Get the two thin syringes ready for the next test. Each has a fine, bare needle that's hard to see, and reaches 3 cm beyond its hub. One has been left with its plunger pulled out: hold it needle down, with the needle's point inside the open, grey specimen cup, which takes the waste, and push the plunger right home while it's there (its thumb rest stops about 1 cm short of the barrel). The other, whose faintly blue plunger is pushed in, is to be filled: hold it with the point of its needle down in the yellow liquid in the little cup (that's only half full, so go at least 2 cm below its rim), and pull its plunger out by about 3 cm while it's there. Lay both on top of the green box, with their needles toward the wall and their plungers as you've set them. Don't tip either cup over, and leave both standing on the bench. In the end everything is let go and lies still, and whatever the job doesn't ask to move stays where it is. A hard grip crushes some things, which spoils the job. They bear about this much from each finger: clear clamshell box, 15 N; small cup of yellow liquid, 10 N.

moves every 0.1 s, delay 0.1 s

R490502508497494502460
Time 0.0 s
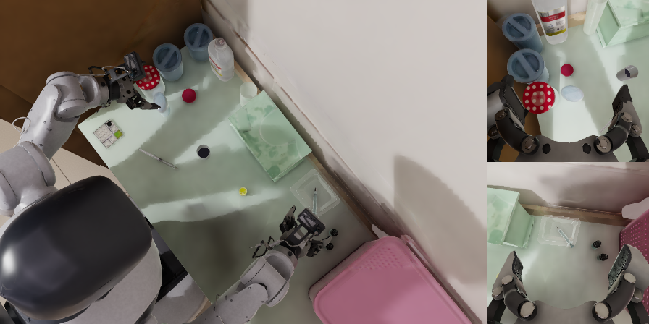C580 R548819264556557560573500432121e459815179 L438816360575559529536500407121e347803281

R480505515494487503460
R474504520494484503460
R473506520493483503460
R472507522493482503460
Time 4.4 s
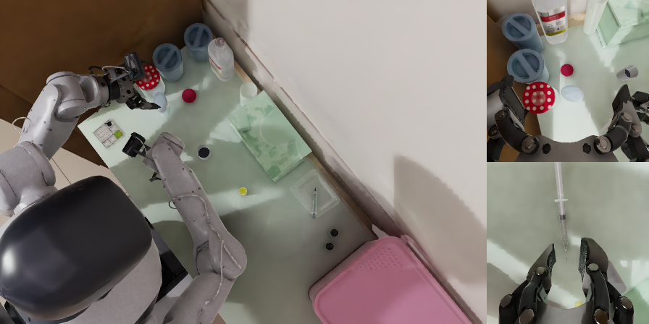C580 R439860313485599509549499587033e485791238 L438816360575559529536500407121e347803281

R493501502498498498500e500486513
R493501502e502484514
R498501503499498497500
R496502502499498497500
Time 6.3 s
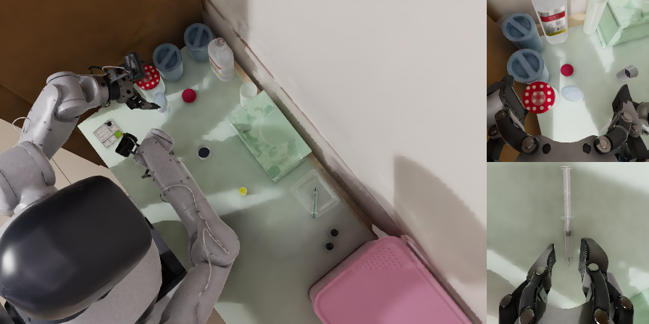C580 R435864314489599505545500589032e482785245 L438816360575559529536500407121e347803281

R501506500
R500506500
R499507499
R498507498
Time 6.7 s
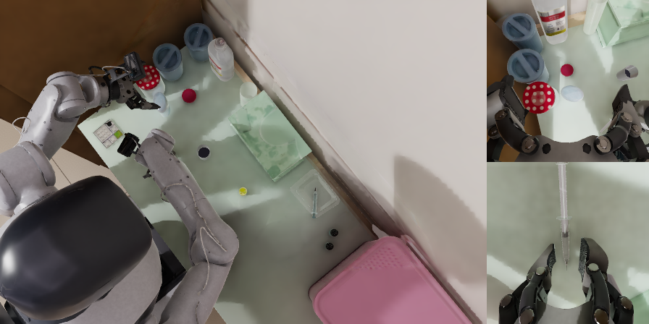C580 R436866314489599506546500589032e481784245 L438816360575559529536500407121e347803281

R498506498499499501500
R498506499
R499505499
R498505499
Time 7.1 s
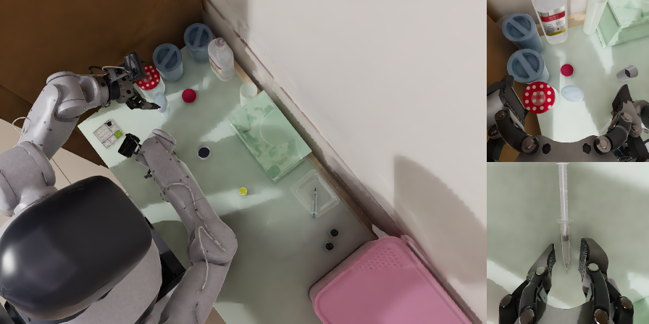C580 R436868314489599505545501589032e481785245 L438816360575559529536500407121e347803281

R498505499
R498506499
R499506499
R499505498
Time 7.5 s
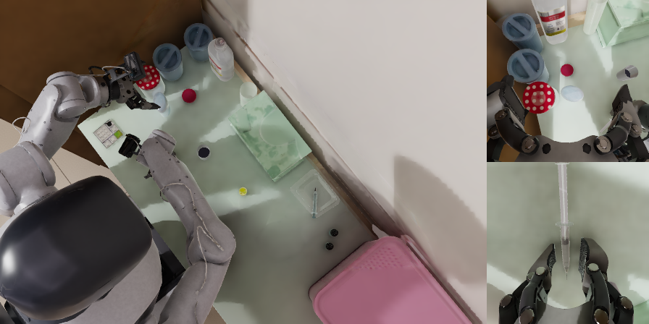C580 R435870314489599505545501589032e480785245 L438816360575559529536500407121e347803281

R500500500
hold
R500500500
hold
R500500499500500500467
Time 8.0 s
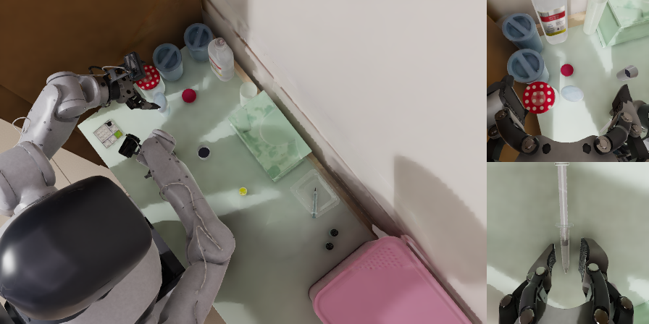C580 R435870314488599505545501589032e479785245 L438816360575559529536500407121e347803281

R500500499500500500467
R500500499500500500480
R501500500500500500492
R500500500500500500492
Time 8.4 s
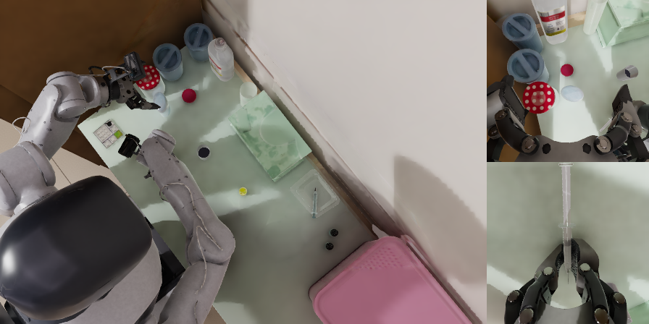C580 R435870314488599505545501590009e480785245 L438816360575559529536500407121e347803281

R500500500500500500492
R501485500501500501492 L500500500500500500460
R502470500501501501492 L500500500500500500460
R502471503502501501492 L500500500500500500460
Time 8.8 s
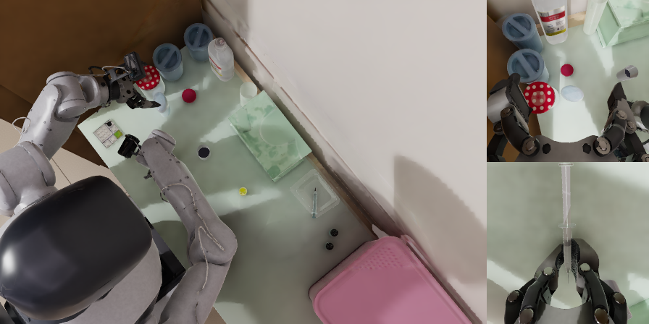C580 R435867314488599505545501589009e482785245 L438816360575559529536500407099e347803281

R507473505507502507492 L500500500500500500460
R513471506511504512492 L500500500500500500460
R520471506512507513492 L500500500500500500460
R520475505512507514492 L500500500500500500473
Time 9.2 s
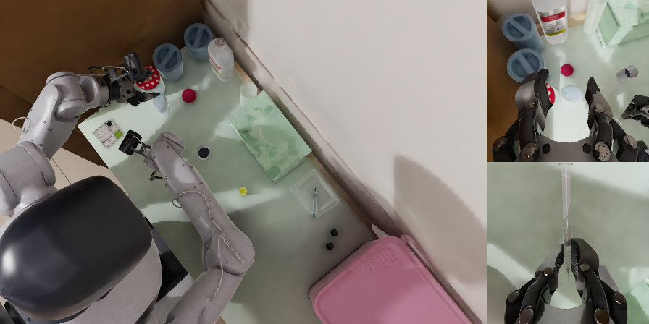C580 R437855316476596516548498587009e492784239 L438816360575559529536500407041e347803281

R519478505513506514492 L500500500500500500486
R519480505513506513492
R517481503512506514492
R517482503512506514492
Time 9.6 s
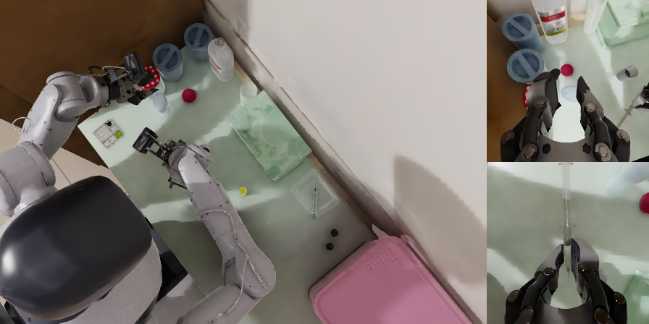C580 R444846319460585535557493582009e503785226 L438816360575559529536500407021e347803281

R518483503512506514492 L504497494499502498500
R516484503513506514492 L509493489498504496500
R517485503513506514492 L513490484498505494500
R516486503512505514492 L515489481498506493500
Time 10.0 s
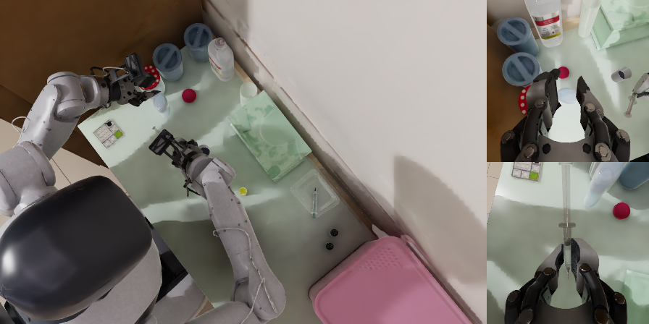C580 R450837322445564554565492575009e508789213 L441814357579556525532497405021e347803280

R517487503512506513492 L515489479497507493500
R517489504512506513492 L515489479497507493500
R516492503512506514492 L516488479498507492500
R517494503512506514492e489515483 L516488478497507492500
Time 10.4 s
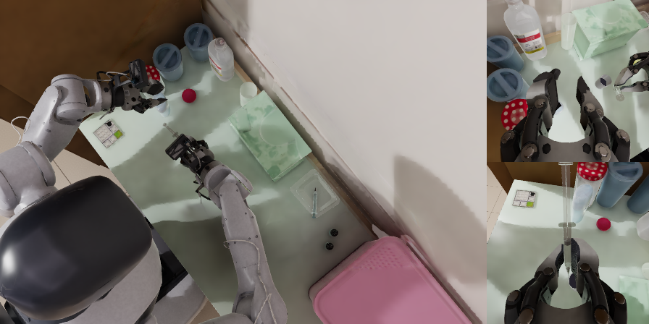C580 R455831324440544567571492570009e508792205 L447810350586548517523492403021e348803280

R516497503511506513492e487516487 L515489479497507493500
R515499504511506514492 L516488479497507493500
R512505501509504511492 L516487479497507492500
R510512500507503508492 L516487479498508492500
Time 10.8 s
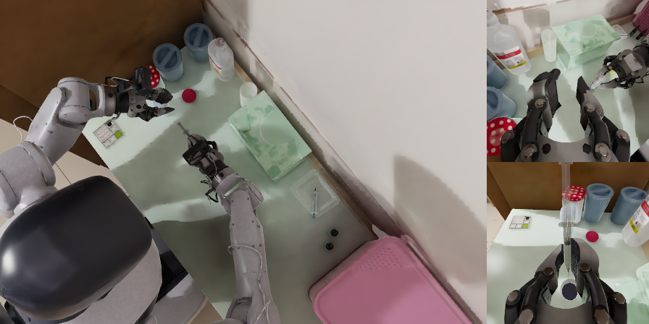C580 R462829326439520576577496563009e505797200 L454805342592540506513486402021e348803279

R505508500503502504492 L515490481498507493500e498500505
R501504500 L514492483497505494500e497499506
L510495487498504496500
L507498489498504497500
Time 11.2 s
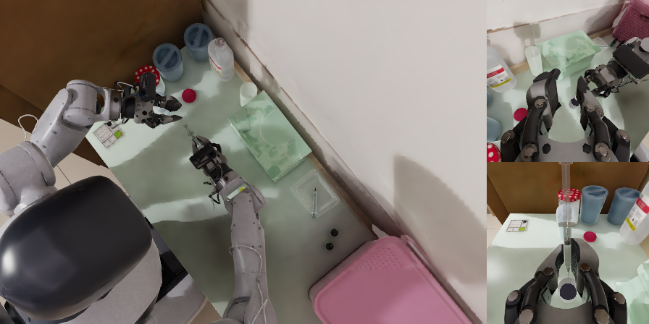C580 R464832326440514578579497561009e503799200 L460801335595530497503483402021e349803281

L507499491499503497500
L507498492499503497500
L505498493499502498500e495498506
L504500495e493497506
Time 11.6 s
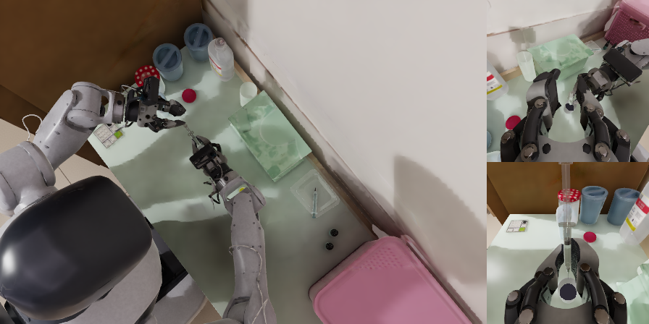C580 R464832326440514579579498561009e503799200 L462800332596526493498481402021e349804281

L503505494500502499500
L503505494
L503506496
L502503496499501499500e494497505
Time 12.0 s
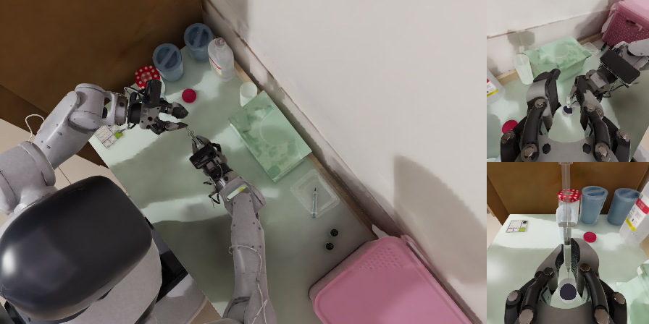C580 R464832326440514579579498561009e503799200 L464801330597525492496482402021e348803282

L501502498e493497506
L500503499
hold
hold
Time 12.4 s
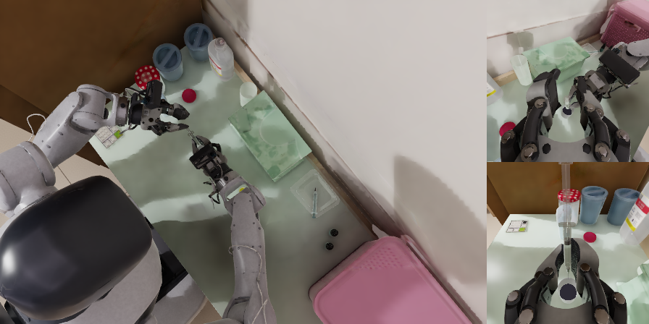C580 R464832326440514579579498561009e503799200 L464801330597524491495481402021e347803283

hold
R501507499 L501507498500500501479
R502514498 L502513497500500501479
R502519496 L502516497499500500490
R501520495498500499492 L502516497e495497500
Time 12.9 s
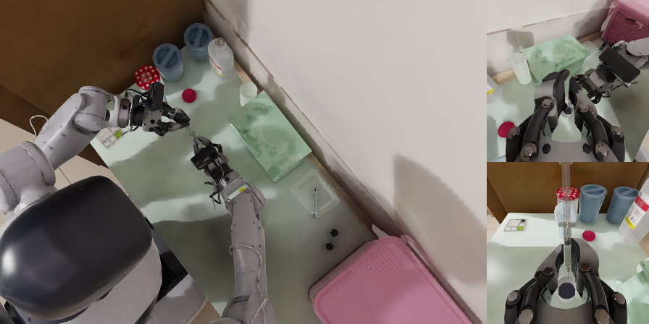C580 R465834325440513579579497561009e502799200 L465804329597524491495481402000e347803282

R500513497 L501510498e492495505
R500510498 L501510497
R500510498 L501510498
R500512497 L501510498
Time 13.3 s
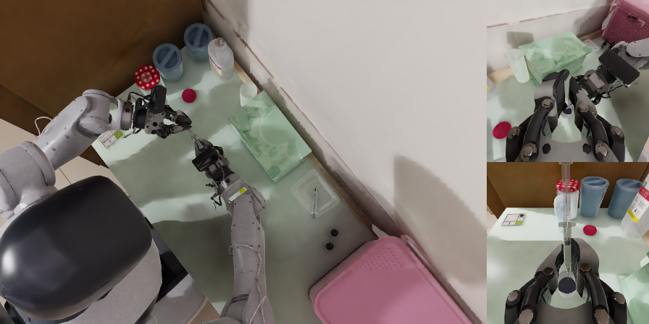C580 R465839325440515579580497561009e501800201 L465808328597524491495481402000e345802283

R500509497 L501507498e493496507
R499505498 L501506498e491495509
R499503499 L500508498
R499502499 L501507498
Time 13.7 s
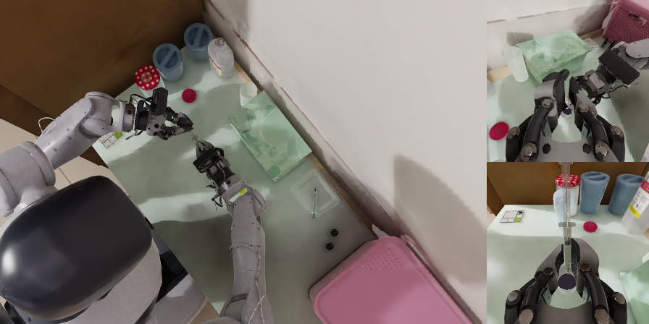C580 R465841324441515579580497560009e501800201 L466811328597524491495481402000e344801284

R499502499 L501507498
R499502499 L501505498e495497506
R499502499 L500503500e494496507
L499502499
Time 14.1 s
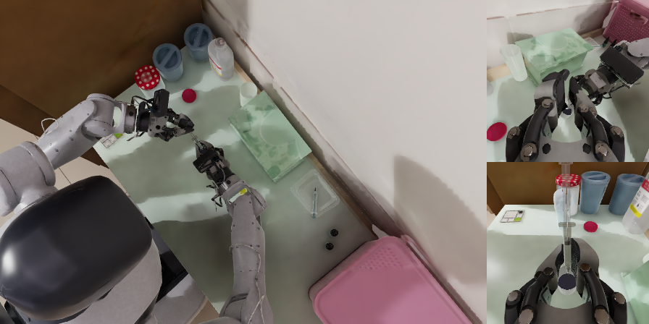C580 R465842324440515579580497561009e501800201 L466813327597524491495481402000e343801284

hold
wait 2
L501506499
L502512498
L503515497
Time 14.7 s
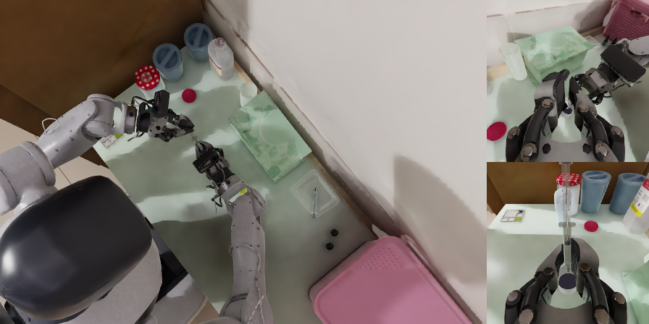C580 R465842324440515579579498561009e501800201 L466815327597524491495481402000e343800285

L503515496
L503514497e497498505
L502512497e496497508
L501511497
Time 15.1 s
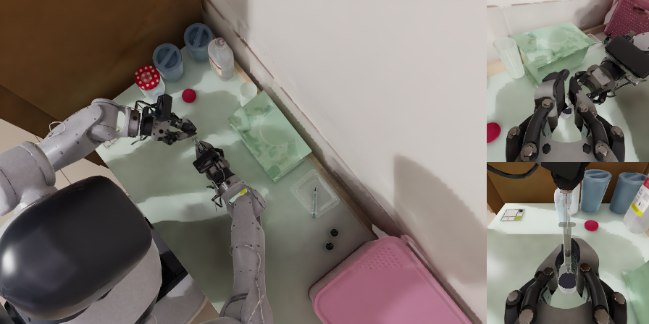C580 R465842324440516579579498561009e501800201 L468820326597523491495481402000e343800285

L501507498
L501506499
L501506499
L501507499e497498507
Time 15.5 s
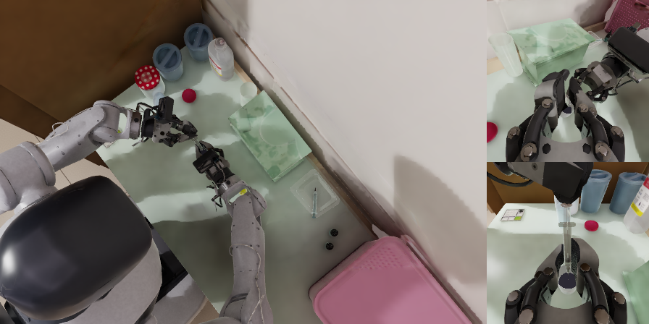C580 R465842324440515579579498561009e501800201 L468823325597524491495481402000e342800286

L501507499e497498508
L501507499
L501505499
L500503499
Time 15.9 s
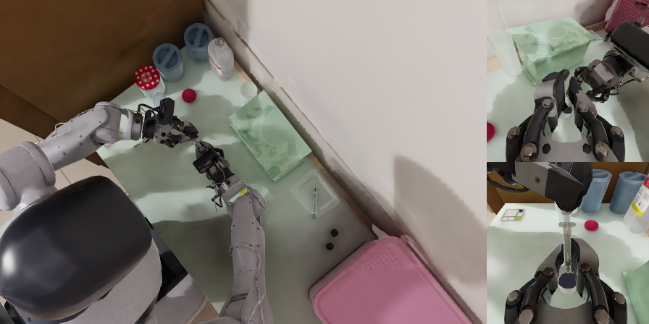C580 R465842324440516579579498561009e501800201 L468824325597523491495481402000e342800287

L500502500
L500502500
L500502500
L500503500
L500502500
L500502500
L495490502
L489478505
R498489502 L487468508
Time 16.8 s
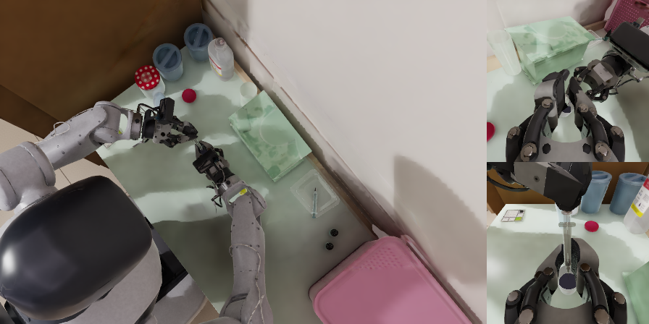C580 R465842324440515579579498561009e501800201 L467822325596524490495480402000e341799288

R498479504 L487464509
R499468505500498496492 L491466506
R502465505501495493492 L495471504
R508475502502492488492 L498483502
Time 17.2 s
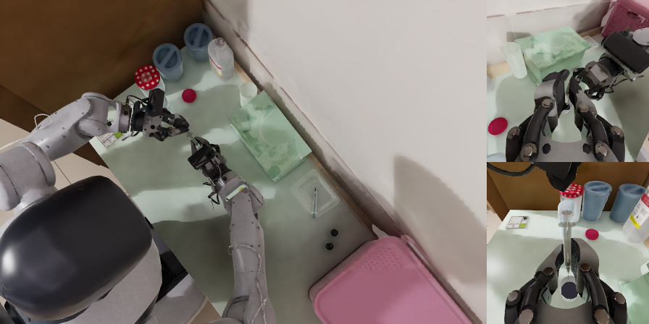C580 R462832325438516577577496563009e503798201 L463810327596525490495480402000e336796289

R513490499502490485492 L499492501
R516498496502490484492 L500498501
R516499496501490484492 L500497501
R517499495501489484492 L500497501
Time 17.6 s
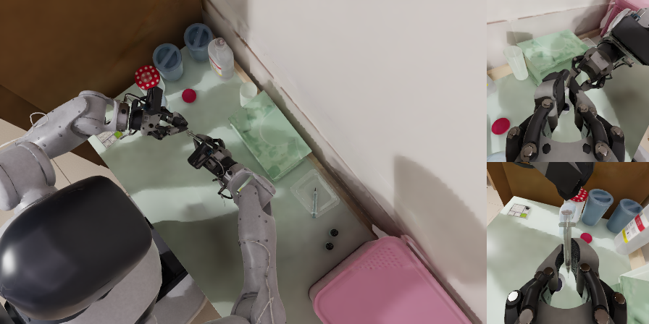C580 R466826325431526568565479573009e509792204 L463808327596525490495480402000e336795290

R518499495501489484492 L500497501
R517499495500490484492 L500498501
R516499495500489484492e518468512
R517499494500489484492e518464513
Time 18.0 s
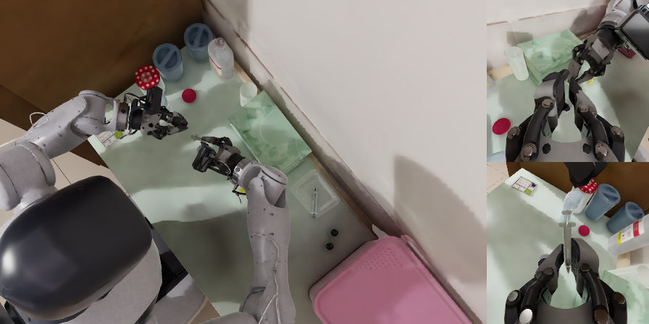C580 R471825322428539557546465582009e514784208 L463807328597524490495480402000e336795290

R520500493499489482492
R518499493499489484492
R517498494500489484492
R519500493499489484492e509463513
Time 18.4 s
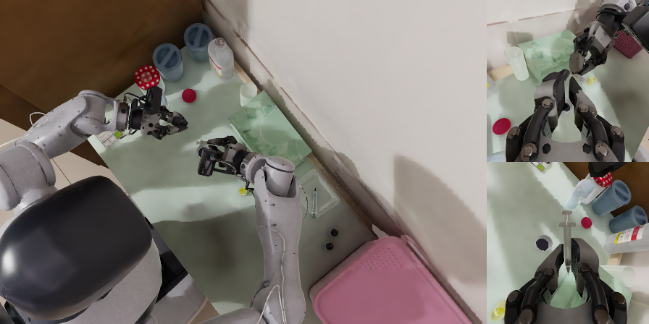C580 R477825320429554546523457587009e519772213 L463807328597524490495480402000e335795290

R519499493499489484492e509460514
R524500493498489483492
R524500493498489483492
R525501493498489483492
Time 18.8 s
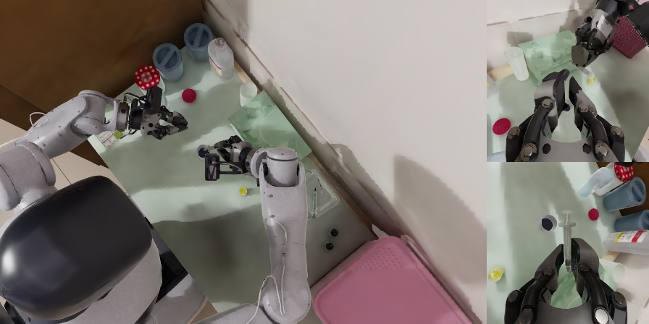C580 R484824316437571532495455589009e521757220 L463807328597524490495480402000e335795290

R526501493497489484492e498466517
R529502494496490484492e495465519
R533503494496490483492
R535504495495490483492
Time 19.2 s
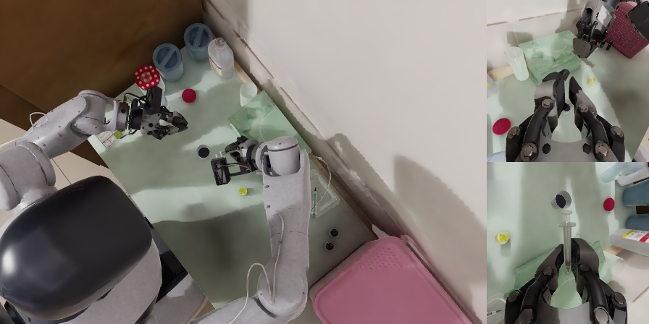C580 R493825314447582521474461588009e520747225 L463807328597524490495480402000e335795290

R536504495494490483492
R538505496494491484492
R540506495493492484492
R542507495493492483492
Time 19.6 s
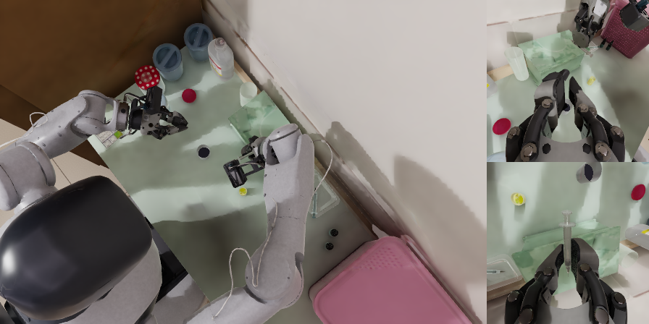C580 R506827312465593508455475586009e515741233 L463807328597524490495480402000e335795290

R539505497494492485492
R526503498496495490492
R521505498496497491492
R520507498496496492492
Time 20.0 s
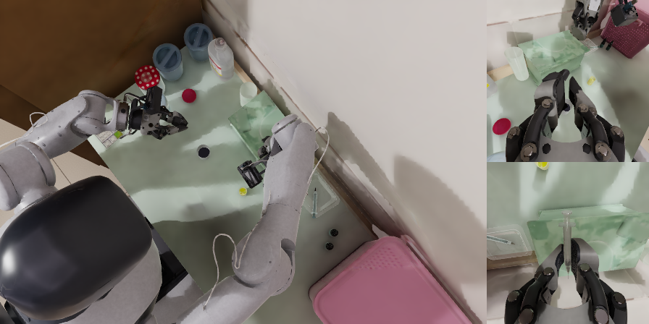C580 R519829310482598498443492582009e509740240 L463807328597524490495480402000e335795290

R520508498497496493492
R516508498498497494492
R510508498498499496492
R506509499
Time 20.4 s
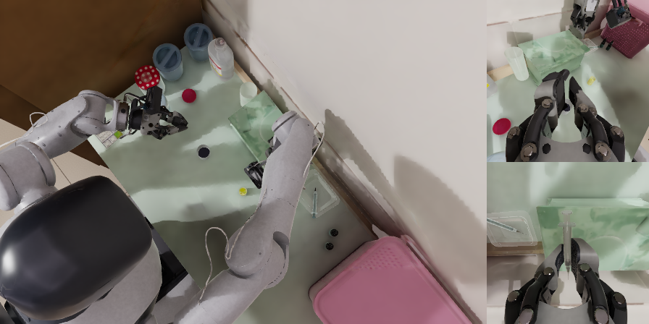C580 R525832310490599494439499579009e506743243 L463807328597524490495480402000e335795290

R504509499
R505508499
R505507499500500498492
R505507499
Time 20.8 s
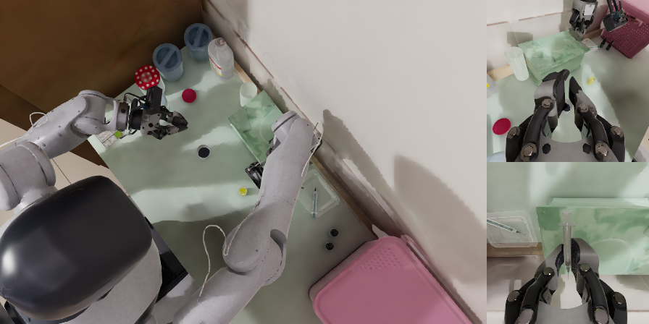C580 R525835310491599494439499579009e505745244 L463807328597524490495480402000e335795290

R504507499
R504505499
R503502499
R504501499
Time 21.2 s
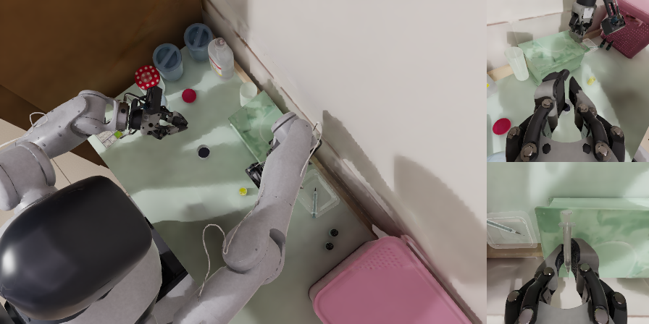C580 R525836310491599494439500579009e505746244 L463807328597524490495480402000e335795290

R504501499
R504501499
R504501499
R503500499
R502500500
hold
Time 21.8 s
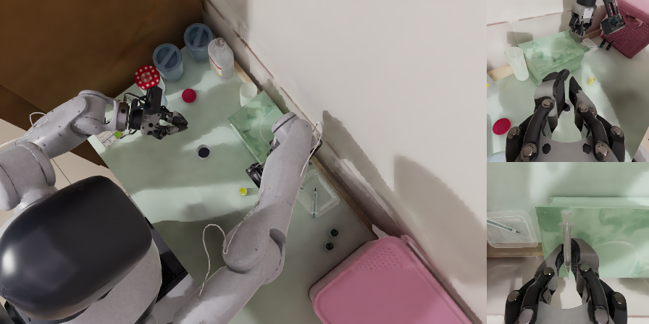C580 R526837310492599494439500579009e505746244 L463807328597524490495480402000e335795290

R500502500
R499504500
R499505500
R500505500
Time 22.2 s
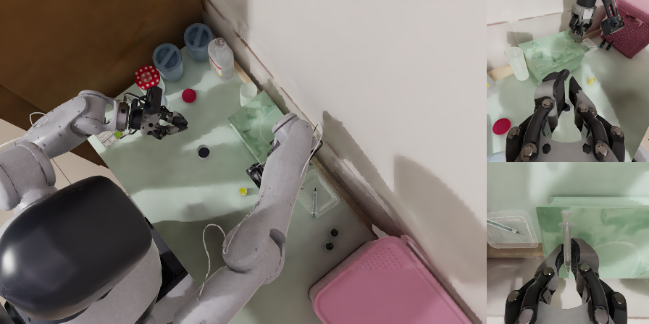C580 R526837310492599494439500579009e505747244 L463807328597524490495480402000e335795290

R500505500
R500506500
R499506501
R499505501
